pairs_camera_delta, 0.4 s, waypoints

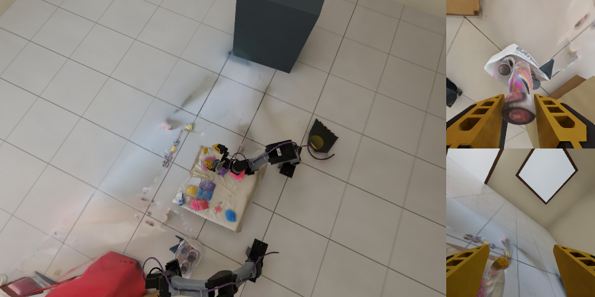R -70 31 1151, -86 -50 9, 42 -80 -43, 92. L -250 635 1112, -5 25 97, -33 -92 22, 39. Camera 1285, 1 -25 -97

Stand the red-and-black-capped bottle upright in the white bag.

R: position x=-1 y=+0 z=-1 rotation rx=-0.4 ry=-0.4 rz=-0.5 grip=+1 | L: position x=+4 y=+2 z=+13 rotation rx=+0.4 ry=+0.8 rz=-0.2 grip=-39
